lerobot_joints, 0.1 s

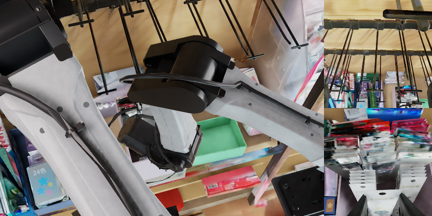R joints 54 162 59 44 35 44, 303 62 278, 71 0 -71, -1 -100 0, 32. L joints 19 52 66 -47 15 10, 279 242 825, 84 2 -54, 2 -100 1, 98. Camera -146 162 1227, 46 -13 -88, -27 -96 0
{"right_j1.pos": 53.8, "right_j2.pos": 162.5, "right_j3.pos": 59.4, "right_j4.pos": 43.5, "right_j5.pos": 35.1, "right_j6.pos": 44.5, "right_grip.pos": 33, "left_j1.pos": 19.5, "left_j2.pos": 52.5, "left_j3.pos": 65.8, "left_j4.pos": -47.3, "left_j5.pos": 15.4, "left_j6.pos": 9.9, "left_grip.pos": 100}

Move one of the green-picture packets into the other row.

{"right_j1.pos": 49.0, "right_j2.pos": 163.5, "right_j3.pos": 53.0, "right_j4.pos": 52.0, "right_j5.pos": 32.9, "right_j6.pos": 39.9, "right_grip.pos": 26, "left_j1.pos": 19.5, "left_j2.pos": 52.5, "left_j3.pos": 65.8, "left_j4.pos": -47.3, "left_j5.pos": 15.4, "left_j6.pos": 9.9, "left_grip.pos": 100}
